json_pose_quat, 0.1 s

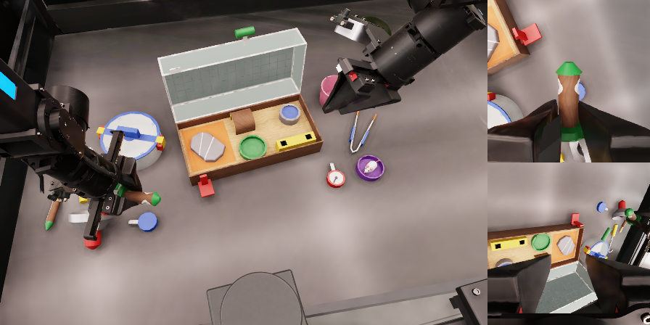R 313 -173 289, 5 56 -83, -16 82 55, 38. L 313 161 147, 2 -28 -96, -92 36 -12, 20. Camera 32 38 713, 47 -11 -88, -24 -97 0
{"right": {"position": [0.313, -0.173, 0.289], "rotation": [0.047, -0.070, 0.953, 0.291], "gripper": 0.038}, "left": {"position": [0.313, 0.161, 0.147], "rotation": [0.072, 0.552, -0.822, 0.122], "gripper": 0.020}}

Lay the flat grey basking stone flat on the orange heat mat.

{"right": {"position": [0.304, -0.143, 0.274], "rotation": [0.028, -0.043, 0.943, 0.329], "gripper": 0.037}, "left": {"position": [0.317, 0.137, 0.145], "rotation": [0.104, 0.520, -0.830, 0.170], "gripper": 0.000}}
